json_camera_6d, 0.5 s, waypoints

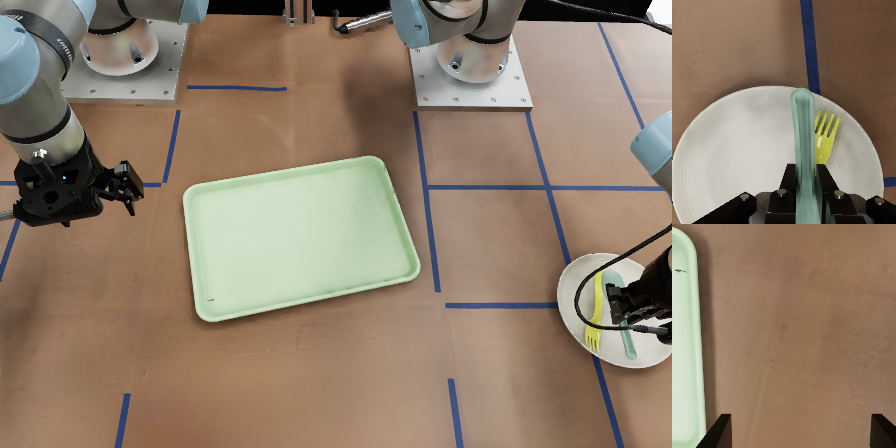R -349 -11 761, -5 50 86, -97 18 -16, 87. L 439 142 782, -5 50 86, -99 -10 0, 16. Camera 801, 5 -50 -87
{"right": {"position": [-0.349, -0.011, 0.761], "rotation": [0.239, 0.846, -0.476, -0.970, 0.182, -0.164], "gripper": 0.087}, "left": {"position": [0.439, 0.142, 0.782], "rotation": [-0.091, 0.859, -0.503, -0.995, -0.103, 0.005], "gripper": 0.016}}

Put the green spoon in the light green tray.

{"right": {"position": [-0.349, -0.011, 0.761], "rotation": [0.239, 0.847, -0.476, -0.970, 0.182, -0.164], "gripper": 0.087}, "left": {"position": [0.192, 0.134, 0.774], "rotation": [0.053, 0.865, -0.499, -0.997, 0.022, -0.067], "gripper": 0.000}}
